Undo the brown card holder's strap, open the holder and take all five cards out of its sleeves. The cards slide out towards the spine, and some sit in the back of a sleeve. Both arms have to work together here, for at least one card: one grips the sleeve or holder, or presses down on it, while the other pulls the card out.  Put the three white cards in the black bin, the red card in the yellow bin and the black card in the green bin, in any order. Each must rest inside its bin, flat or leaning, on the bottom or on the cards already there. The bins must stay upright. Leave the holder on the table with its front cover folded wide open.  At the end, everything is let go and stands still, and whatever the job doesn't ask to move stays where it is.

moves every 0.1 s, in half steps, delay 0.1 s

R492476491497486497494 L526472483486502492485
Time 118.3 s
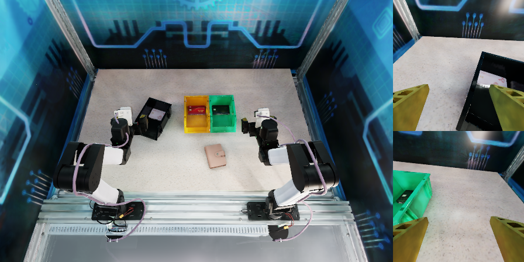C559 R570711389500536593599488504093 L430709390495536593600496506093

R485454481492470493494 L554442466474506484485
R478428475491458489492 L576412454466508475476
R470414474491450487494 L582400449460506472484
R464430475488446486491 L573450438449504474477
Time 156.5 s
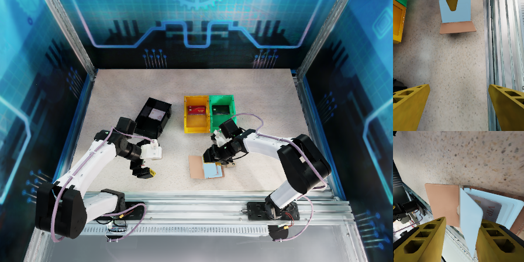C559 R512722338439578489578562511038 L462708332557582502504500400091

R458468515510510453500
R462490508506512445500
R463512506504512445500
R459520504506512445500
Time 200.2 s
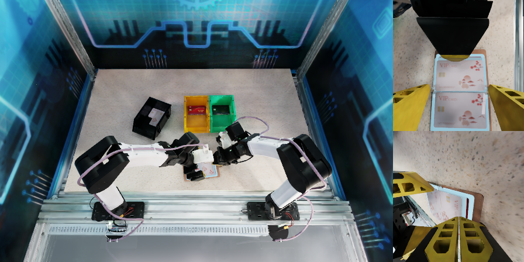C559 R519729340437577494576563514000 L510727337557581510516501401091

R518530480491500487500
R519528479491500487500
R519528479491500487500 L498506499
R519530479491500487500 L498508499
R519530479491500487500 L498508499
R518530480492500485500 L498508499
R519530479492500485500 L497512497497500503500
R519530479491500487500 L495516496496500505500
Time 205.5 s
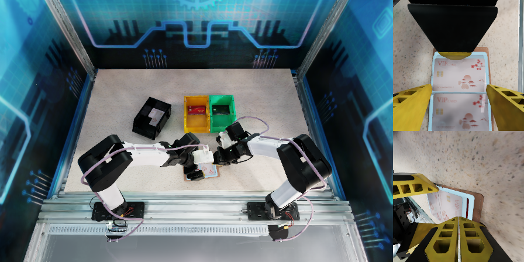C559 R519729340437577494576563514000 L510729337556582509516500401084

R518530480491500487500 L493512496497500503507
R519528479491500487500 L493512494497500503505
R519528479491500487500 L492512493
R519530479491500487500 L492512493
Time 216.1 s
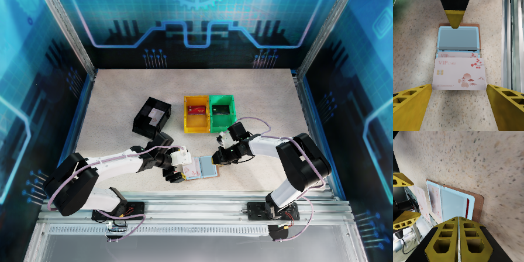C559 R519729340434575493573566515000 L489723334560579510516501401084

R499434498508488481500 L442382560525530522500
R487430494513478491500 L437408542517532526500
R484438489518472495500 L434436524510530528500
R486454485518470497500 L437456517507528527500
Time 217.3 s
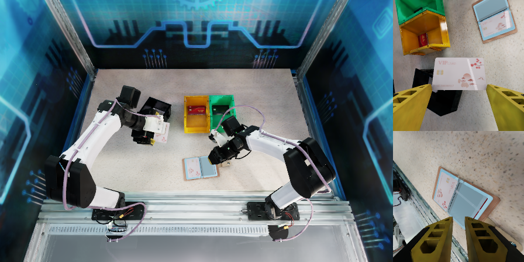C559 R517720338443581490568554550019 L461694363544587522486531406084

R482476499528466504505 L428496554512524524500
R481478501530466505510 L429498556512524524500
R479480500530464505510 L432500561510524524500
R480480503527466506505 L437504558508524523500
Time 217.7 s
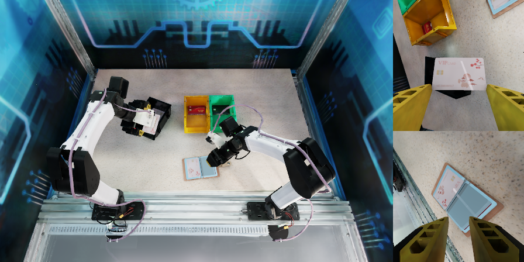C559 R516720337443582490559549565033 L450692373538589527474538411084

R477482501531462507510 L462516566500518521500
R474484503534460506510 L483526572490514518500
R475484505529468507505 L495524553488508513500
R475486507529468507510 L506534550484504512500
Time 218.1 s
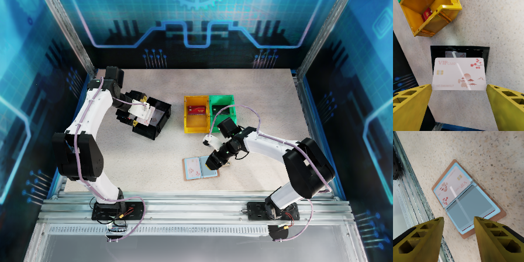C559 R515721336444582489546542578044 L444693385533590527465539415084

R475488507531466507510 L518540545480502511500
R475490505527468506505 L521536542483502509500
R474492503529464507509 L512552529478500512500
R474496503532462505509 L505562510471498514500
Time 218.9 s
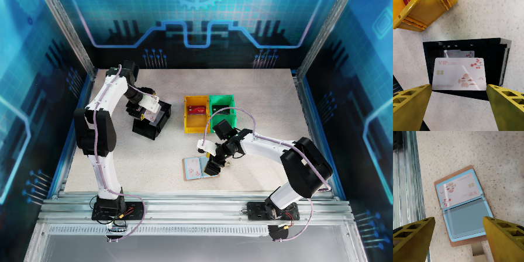C559 R512722335444582490515522596076 L449706396526596513459523412084

R476498503527466506510 L497560491471496514500
R480498504522476504500 L497540489478496512500
R480496503520478504500 L497536489478496510500
R483496501516480503500 L498536487478496510500
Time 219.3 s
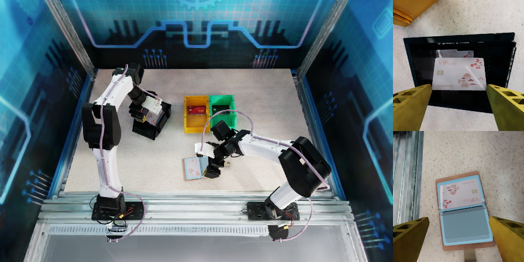C559 R510722335443582492500510599090 L449713397522597505459514410084

R484498499514482502500 L498540487478496510500
R484498497514482502500 L498542485478496510500
R482498499514484502500 L497542482478498510500
R484498497512484502500 L498538487478498510500
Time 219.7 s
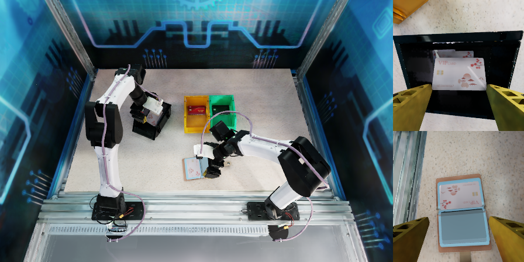C559 R509722335444582492493505600090 L449716397521598502459510409084

R484498497512486502500 L498536487478498510500
R486498498508488502500 L496532484481498509500
R488498498506492502500 L496526480483498508500
R488498498504494501500 L496522480483498508514
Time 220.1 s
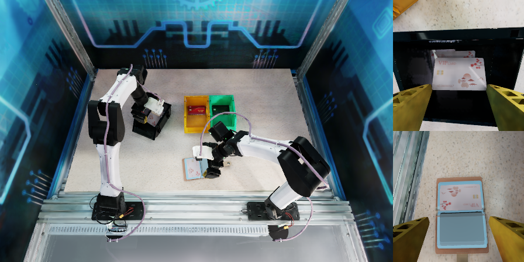C559 R509723335444582492488501599090 L449718398520598500459508409084

R490498499 L496522480483498508507
R490496499 L496522480483498508505
R490496499 L497522480483498508500
R491494502 L497520482486498506500
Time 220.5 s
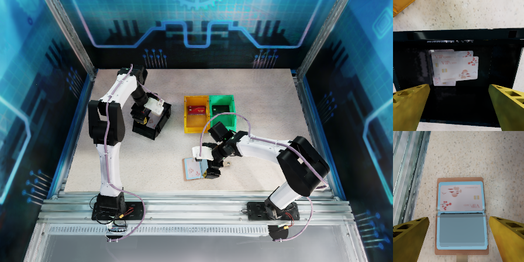C559 R508723334444582492486501599090 L449719397518598497459505409091

R493494504 L498514487491498503500
R494494505 L498504493
R496494505
R497496503
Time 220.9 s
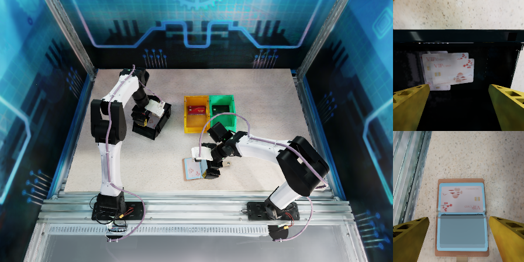C559 R508723334444582492486500599090 L448721395517598492460500408091

R497496503
hold
hold
hold
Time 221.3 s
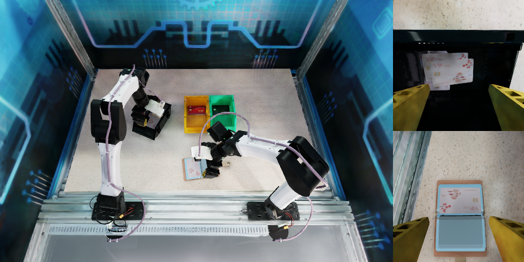C559 R507722335443582492486500599090 L448721395517598492460500408091

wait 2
L497460497514500494500
L495420490529500488500
L494382486543500482500
L496346493557500475500
L494346498560498472500
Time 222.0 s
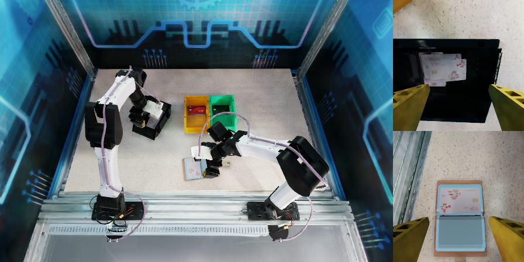C559 R507722335443582492486500599090 L447713391519598499461507408091

L495368490552498472500
L491410474528486475500
L488436463506476479500
L489456453494466479500
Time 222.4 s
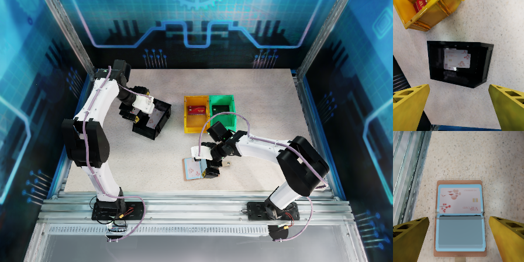C559 R507722335443582492486500599090 L445694388528594520468529410091

L489466438483460478500
L500474431479456479492
L508478431479454479492
L521488437477452479485
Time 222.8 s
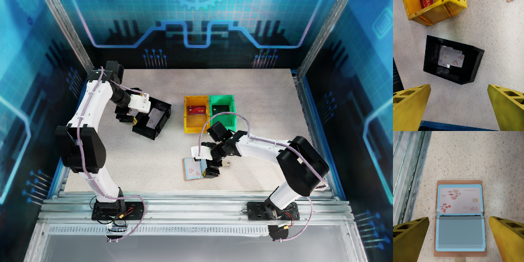C559 R507722335443582492486500599090 L442691382530594518487523403086

L529496444477452479489
L536500448477450479485
L544502450479452479490
L548502452479452479485
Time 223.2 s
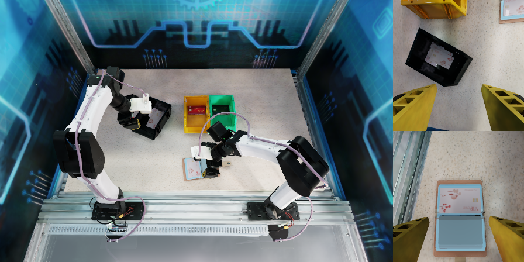C559 R507722335443582492486500599090 L445693374532594512512509401067

L547500455481452480489
L546502459481450480485
L546502464483450478490
L547502468485450479485
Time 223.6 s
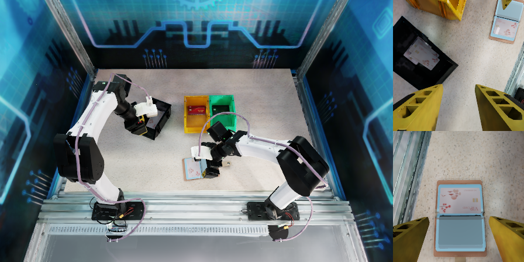C559 R507722335443582492486500599090 L451696365534594504537490408045

L548500472488450478489
L550500473488450478485
L550500473488450478490
L549502475488450478485
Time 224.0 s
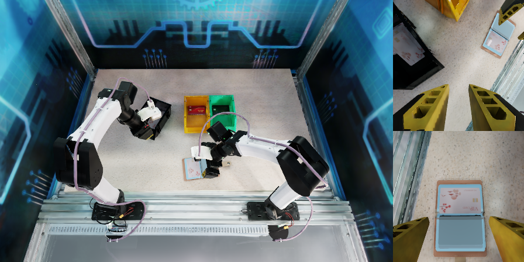C559 R507722335443582492486500599090 L457699358538593501557477421025

L549502477488450478489
L550504479488450478487
L551504482488450476492
L557510477487450475490
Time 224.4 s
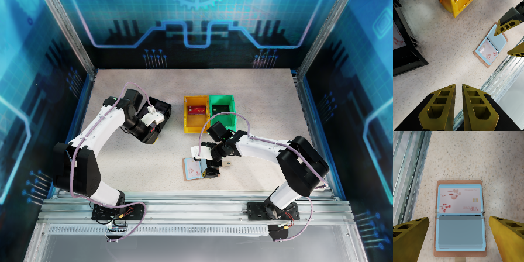C559 R507722335443582492486500599090 L461702353541591499571467438007

L562514475487450475500
L571520471488450476500
L577524473490450476500
L562512489496462478500
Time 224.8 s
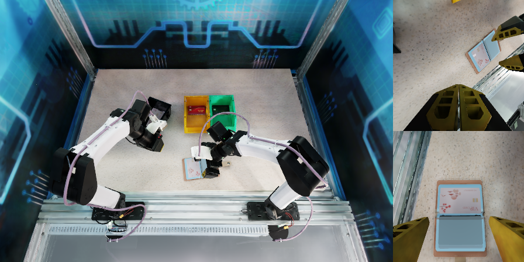C559 R507722335443582492486500599090 L470709343545589497582457464000

L564514496497460476500
L568518495497458474500
L561514493501466477500
L562512494501466477500
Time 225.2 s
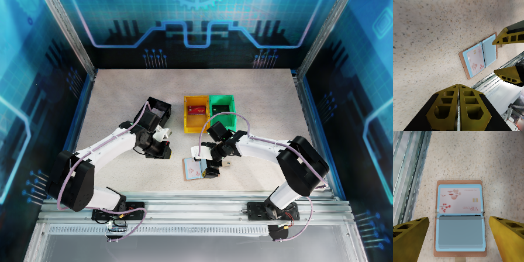C559 R507722335443582492486500599090 L477715339548588497586452481000

L561506506503464476500
L558510501502466478500
L543500509506474481500
L539494516510476482500
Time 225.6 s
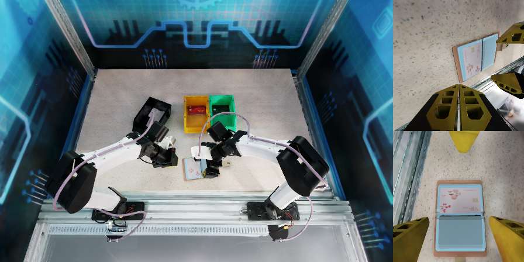C559 R507722335443582492486500599090 L483720334552586497586448497000

L537494517510478482500
L535498508509482484500
L531498509508484486500
L528498510510486486500
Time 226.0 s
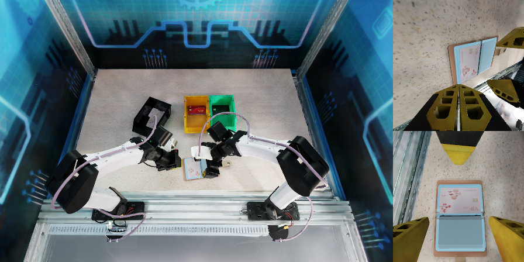C559 R507722335443582492486500599090 L487721333554584500584446506000

L526498512510486486500
L524500509508488488500
L524500509508488488500
L522500511510490488500
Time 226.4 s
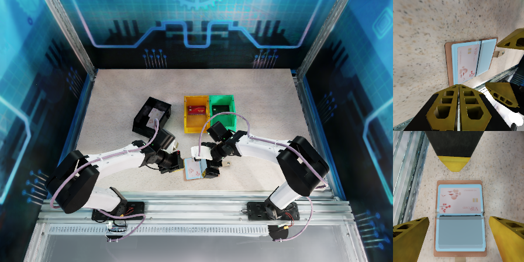C559 R507722335443582492486500599090 L490722332555583502583445512000

L516500511509494490500
L512498514511496491500
L511496514511498491500
L511494514511498491500
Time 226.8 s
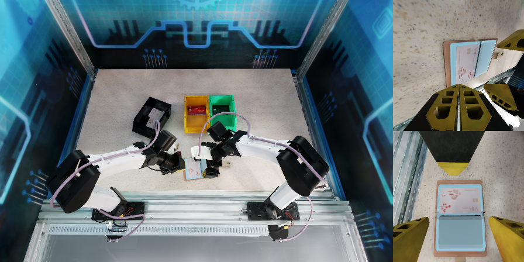C559 R507722335443582492486500599090 L491723332556583503582444515000

L509496511511500491500
L509494511511500493500
L511490512511500493500
L511488512509500492500
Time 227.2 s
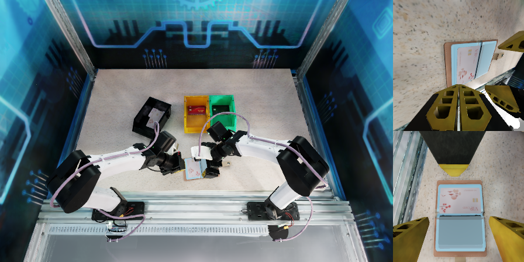C559 R507722335443582492486500599090 L491724332557582505581443514000

L506490508506500495500
L503492503
L500494500
L500494500
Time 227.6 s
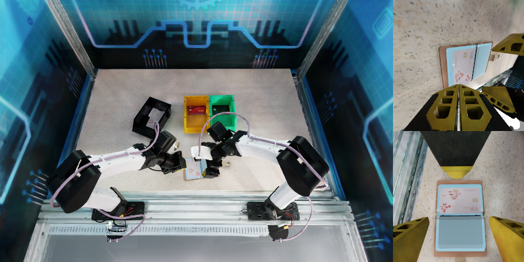C559 R507722335443582492486500599090 L492723333558581506580441513000

L500496500
hold
hold
hold
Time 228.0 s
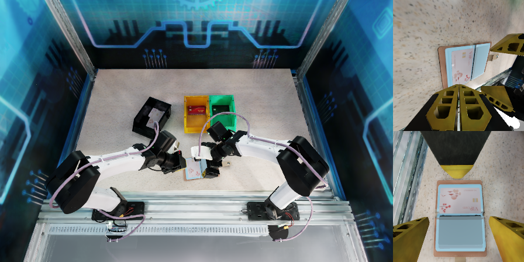C559 R507722335443582492486500599090 L492722333559581507580441513000

R494510500 L506516502
R489518501501502502500 L512530503
R486520504 L512536503
R483520508505504506500 L508546502
R483520509505504506500 L504542501
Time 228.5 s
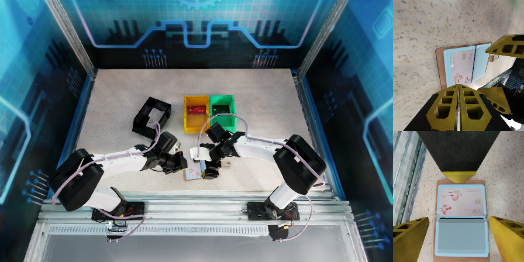C559 R506725335444582491485500599090 L493726334559580507579440512000

R483520508505504506500 L503538503
R487516509505504504500 L501528502
R491508508505504504500 L501522502
R496504507503504503500 L500516500
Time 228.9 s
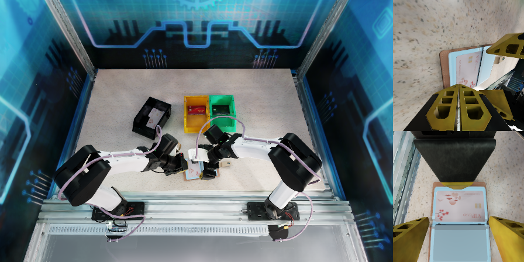C559 R504727335443582492486499599090 L494728334559580508579440512000

R498504506 L496522499
R499504504 L490528497
R499504504 L488528497
R499504504 L487528496
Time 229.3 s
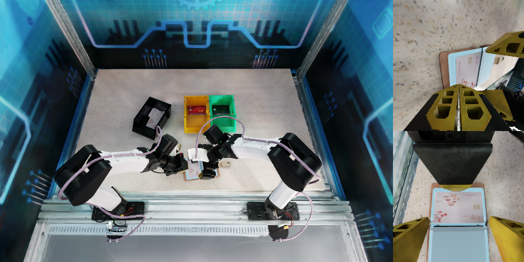C559 R504727335442581493486498599090 L494729334560580508579440512000

L486528498
L488526498
L490524499
L488524497496502505500
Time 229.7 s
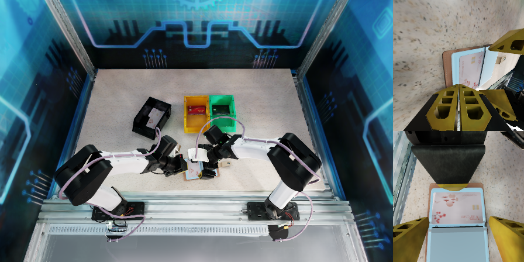C559 R503727336442581494487498599090 L493730334561579509578439512000

L488524497494502505500
L489524495494502505500
L489524495494502505500
L488524492496502507500
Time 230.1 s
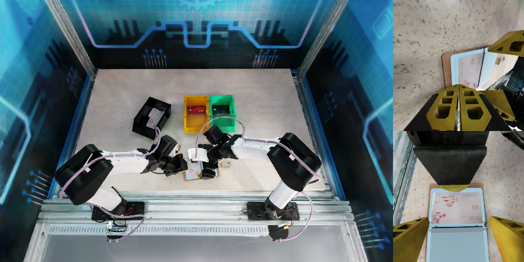C559 R503727336442581494487498599090 L494730334562578509577438511000

L486522492495500509500
L484522489495500509500
L484522489493500508500
R504506499 L484522489493500508500
R507510498499500498500 L484522489493500508500
R506510500 L484522489493500508500
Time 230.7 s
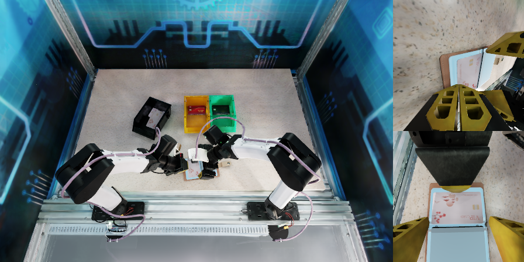C559 R504728335442581494487498599090 L494730335562578509577437510000

R502506501 L484522489493500508500
L484522489493500508500
R499502502500500500500 L484522489493500508500
R499504502 L484522489493500508500
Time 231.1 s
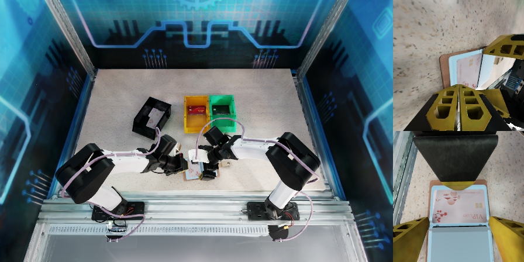C559 R504729335443582493487499599090 L494730335563578508577437510000

R500506500498500499500 L484522489495500509500
R498506499 L484522489495498509500
R498504499 L484522489493498508500
R498504499 L484522489493498510500
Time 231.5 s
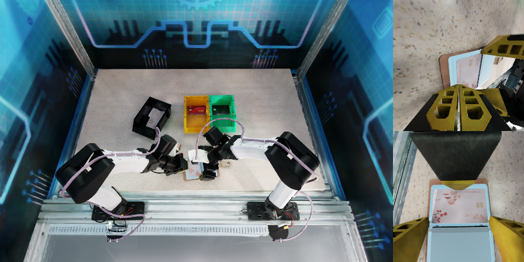C559 R504730335443582493487500599090 L494730335563577508577437510000

R499504502 L484522489493498510500
R499504502 L484522489493498510500
R499504502 L485522487493498510500
L484522489493498510500
L483522489493498510500
R498504499 L484522489493498510500
R498504499498500499489 L484522489493498510500
R498504499498500499488 L484522489493498510500
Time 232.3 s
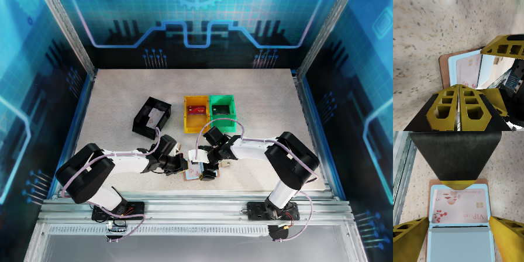C559 R504730335443582493487500599088 L494730335563577508577436510000

R498504499498500499493 L484522489493498510500
R500504500499500498495 L483522489493498510500
R500504500499500498495 L484522489493498510500
R500504500499500498495 L483522489493498510500
R500504500499500498505 L484522489493498510500
L484522489493498510500
L483522489493498510500
L483522489493498510500
L484522489493498510500
L485522487493498510500
L484522489493498510500
L483522489493498510500
L483522489493498510500
L484522489493498510500
R500498500498500508500 L479526487493498510500
R502494499497500516500 L475532486493498510500
R503492497498498520500 L470538487493498510500
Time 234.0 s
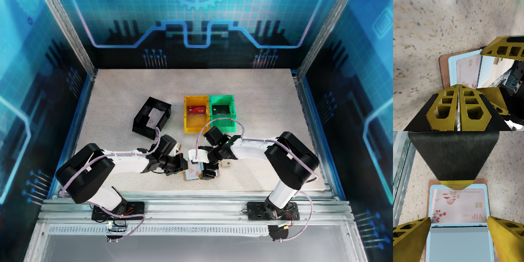C559 R504730335442581493488500599084 L494730335563577508576436510000

R503490497498498520500 L467542486493498510500
R507488498497498516500 L467542486492498512500
R511488497498498512500 L467542486493498517500
R517486499500498508500 L469540486492498519500
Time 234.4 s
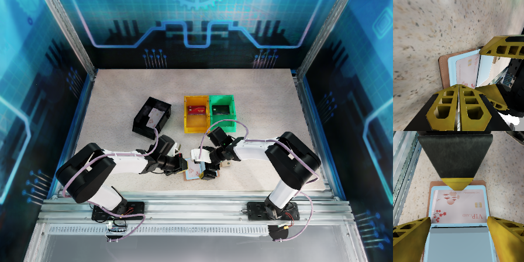C559 R504730335436576492488500599084 L494730335566574508574433509000

R523486499498498506500 L467542486492496521500
R532486499 L467542484492496521500
R540486499500500500500 L467542486492496521500
R549488502501500496500 L465542485492496521500
